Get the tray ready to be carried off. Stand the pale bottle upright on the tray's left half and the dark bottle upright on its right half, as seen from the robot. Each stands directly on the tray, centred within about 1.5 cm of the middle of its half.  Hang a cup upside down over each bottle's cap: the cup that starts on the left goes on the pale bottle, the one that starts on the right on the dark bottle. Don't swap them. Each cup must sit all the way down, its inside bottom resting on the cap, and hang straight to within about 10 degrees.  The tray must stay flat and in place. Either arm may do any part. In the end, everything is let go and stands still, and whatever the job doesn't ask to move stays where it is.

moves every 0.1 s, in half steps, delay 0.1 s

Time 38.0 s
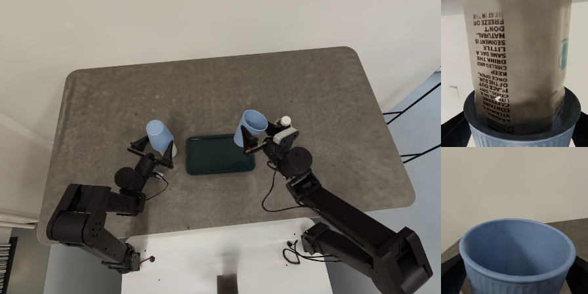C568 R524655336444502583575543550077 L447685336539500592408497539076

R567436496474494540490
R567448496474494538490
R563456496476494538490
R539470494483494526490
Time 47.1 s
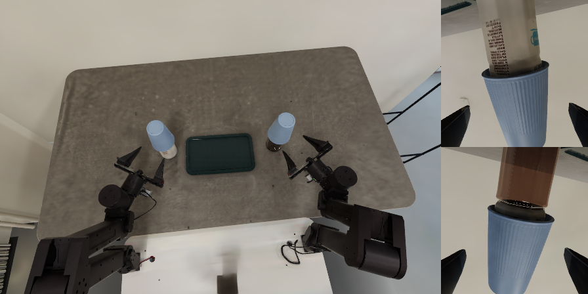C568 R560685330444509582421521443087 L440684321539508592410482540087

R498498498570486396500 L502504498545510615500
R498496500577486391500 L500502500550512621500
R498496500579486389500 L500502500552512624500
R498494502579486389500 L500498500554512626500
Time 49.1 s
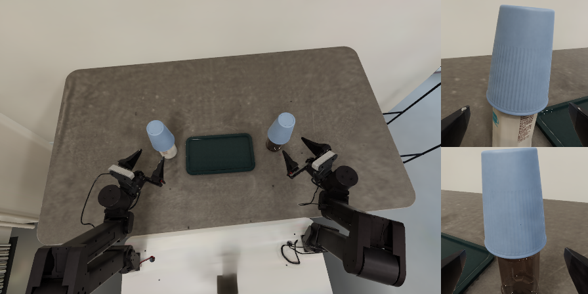C568 R558685328443510582582506556087 L440685320538510592592490463087

hold
hold
R495526506500500496500 L501530506499502506500
R493556511501500492500 L505560513499502510500
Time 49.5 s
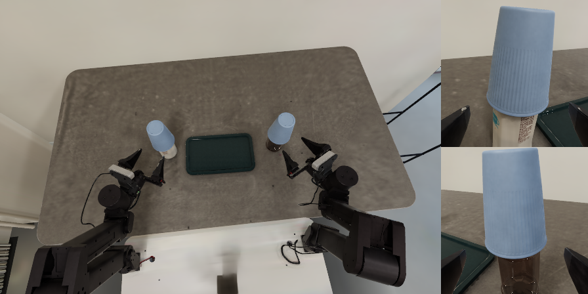C568 R558685329443510581582506557087 L440686321538511592593491463087

R493560511501500492500 L507558513503502510500
R486546525505502492500 L512542523507502511500
R474544536505500492500 L516540538507500511500
R483528528505502494500 L511526529505500507500
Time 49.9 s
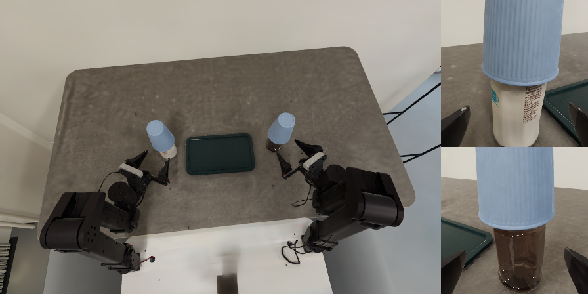C568 R555697332442514580581504558087 L442698325538515591592496462087

R483512532504504496500 L513512533
R472508543 L520506546502500502500
R474510542 L520510542
R483508530 L513514529
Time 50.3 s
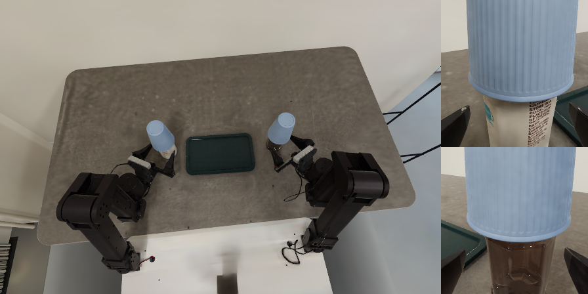C568 R550699339442513581581500558087 L445700333538512592592500461087

R490508515 L507512515
R495510508 L503510508
R498510502496502500460 L500508502498500500460
R500508500496502500460 L500508498498500500460
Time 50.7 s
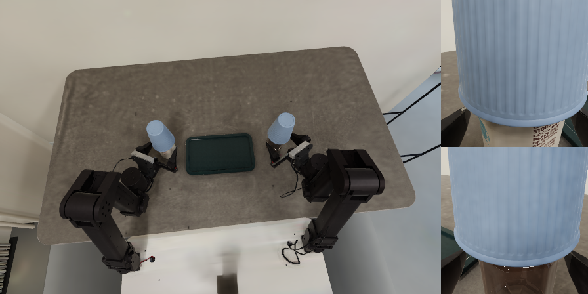C568 R548700343443513581582499558080 L447700337538513592592500462080

R500506500496502500460 L500506496498500500460
R500506498496500500460 L500504498498500500460
R500506498498500500460 L500504498498500500460
R500506498498500500460 L500504498498500500460
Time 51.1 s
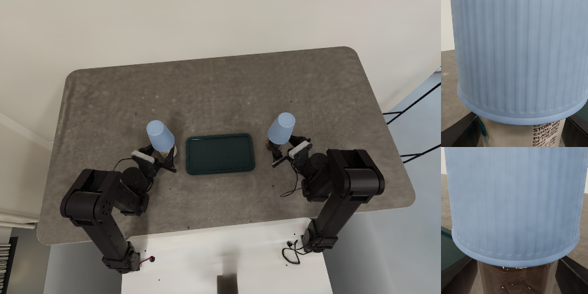C568 R548700343443513581582500557062 L447701337538514591592500462061

R500490500 L500490498
R500476500 L500476498
R500454498 L500452498
R498430500 L500428502
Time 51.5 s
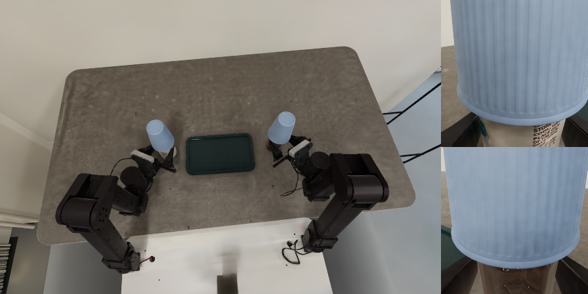C568 R548700342444518581582502557062 L446700336537518591593499462061

R498434504512498501490 L501436506510500499490
R497450508516498502490 L501458508512500499490
R497464510516498502490 L501474508510500499490
R497458512518498500490 L503468508512502499490
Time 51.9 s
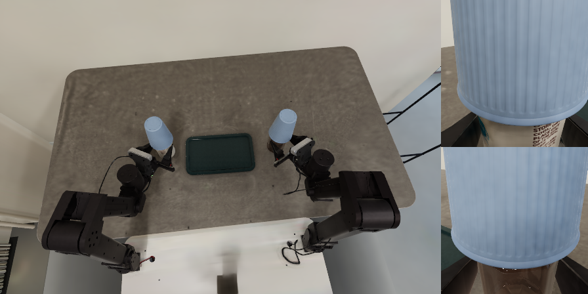C568 R548696341444521580583505556062 L446696335537520591593498463061

R497456512520498500490 L503464508514502497490
R497456512520498500490 L503464508514502497490
R497460510518498502490 L503466508514502497490
R497470506512498501490 L504476504508502499490
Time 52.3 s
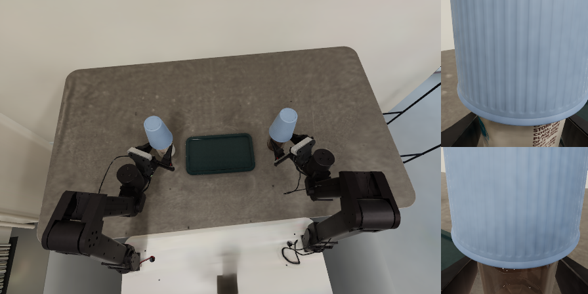C568 R548694342444518581583503556062 L446694336537518591593499463061

R498484502506498501490 L502488502
R498494500
hold
hold
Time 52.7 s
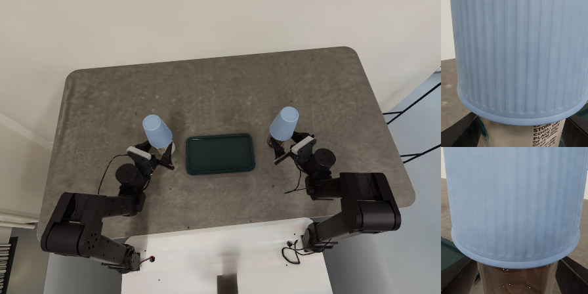C568 R548692343443515581582501557062 L447691336538514591592500462061

hold
hold
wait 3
R470500495 L524500496
R441500488500496500490 L551500495500502500490
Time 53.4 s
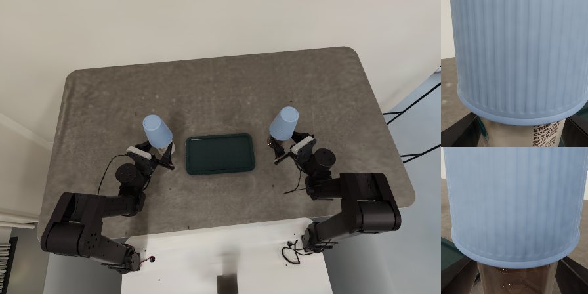C568 R547691343443515581582501557062 L447692336538515591592500462061

R425502483 L565500494500504500490
R431504485500498500490 L561500496500502500490
R435502488 L557500498500500500490
R435502490500502500490 L559500496
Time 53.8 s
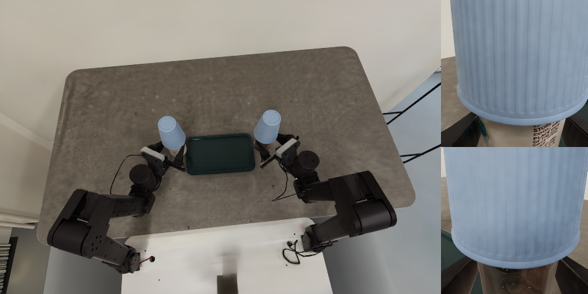C568 R532691339439515578579500562062 L459692335541515590591500458061

R435500490 L559500496500500500490
R435498492500502500490 L559498496500500498490
R434498494 L559500496500500498490
R446512495500502500490 L551510497
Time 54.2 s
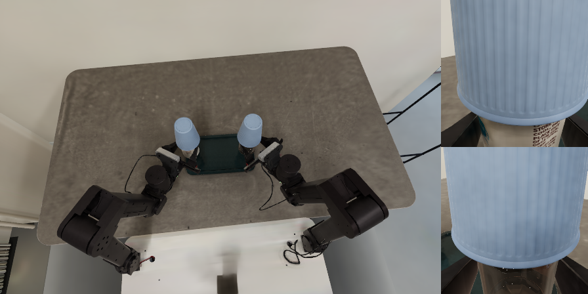C568 R518691336437515576577500564062 L472692334544515589590501456061

R458526498 L545520496500500500490
R482530502 L522524500
R497522506504506500490 L506520503
R507514509506506503490 L496516504504496496490
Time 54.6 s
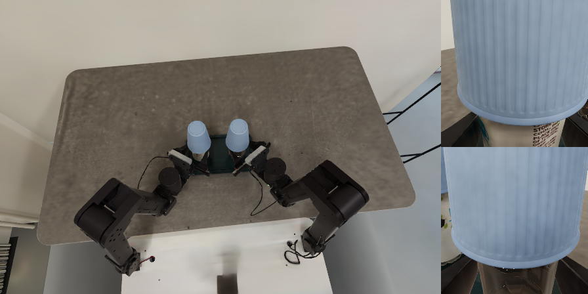C568 R510697334436517575576500565061 L479697333545517587589501454061

R505512507504506502490 L496512504504496496490
R506510505 L496508502
R506510505 L496510502
R506512503 L496510500
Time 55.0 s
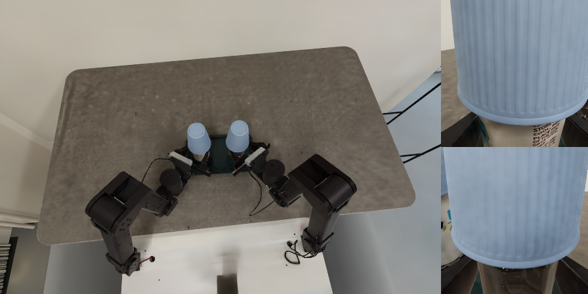C568 R510699335437515576577500564061 L480699333545514588589501454061

R508514503 L496514500
R508514503498504498527 L494514497496498502527
R508514503498504498527 L494514497496498502527
R508516501496502496523 L494516497496498504523
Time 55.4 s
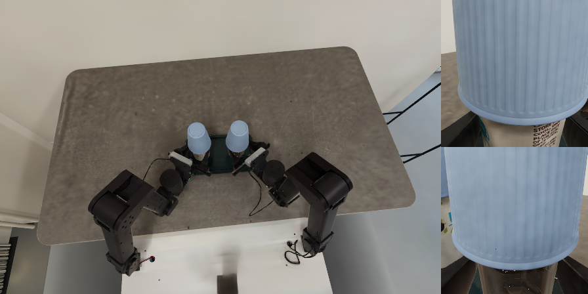C568 R510696335437510577577499564073 L480698334545511589589500455073

R511544495485502488505 L492528495489498507505
R511550495483502488500 L493534493487498507500
R511552495483504488500 L493536493487498507500
R511542495487504491500 L495530493491498505500
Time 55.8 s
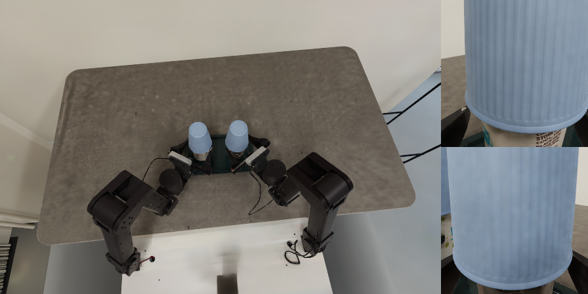C568 R510696336436508577577499564086 L480698334545510589589500455087

R527524474491502493500 L483516470494498503500
R541508452 L471504445
R543496450 L472492441
R541468446 L470466439
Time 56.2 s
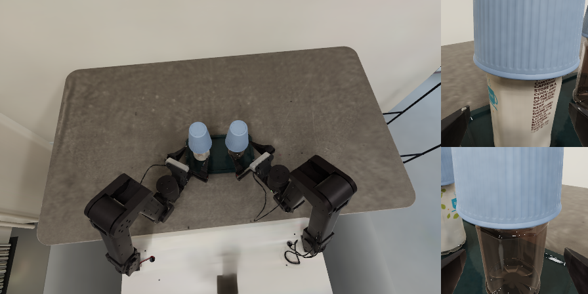C568 R515700330438516577578500563086 L476701327544516588590501455087

R546448442 L466446434
R537430451 L473426445
R526428464 L480422460
R514466479492498495500 L490458479496500504500
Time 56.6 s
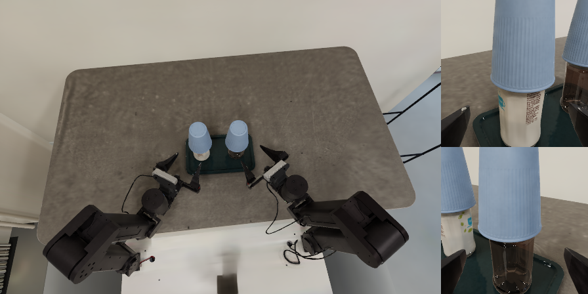C568 R523685321438509578578499562086 L470687316544511589590500455087

R505512490489498493500 L497506492491500505500
R500518498492500495500 L500514498494500503500
hold
hold
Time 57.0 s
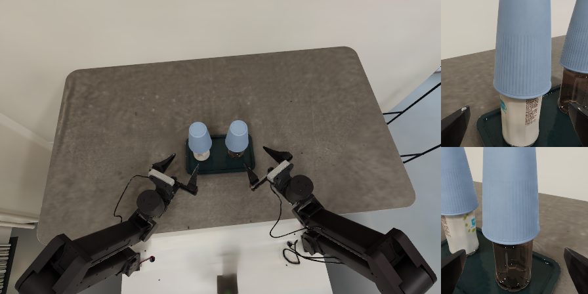C568 R524684319438514577578500563086 L469685314544514589590501455087

hold
hold
hold
hold
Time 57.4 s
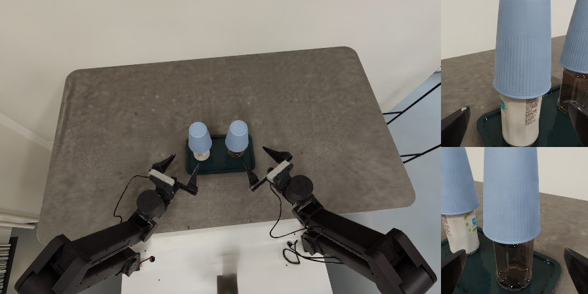C568 R524684319438515577578500563086 L469685314544514589590501456087

hold
hold
hold
hold
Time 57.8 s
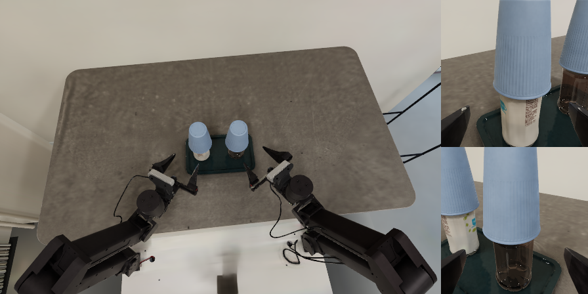C568 R524684319438515577578500563086 L469685314544514589590500456087

hold
hold
hold
hold
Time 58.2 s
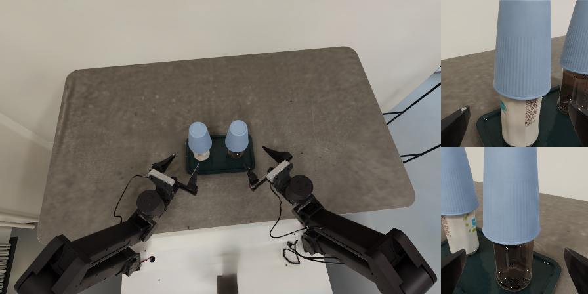C568 R524684319438514577578500563086 L469685314544514589590500456087

done
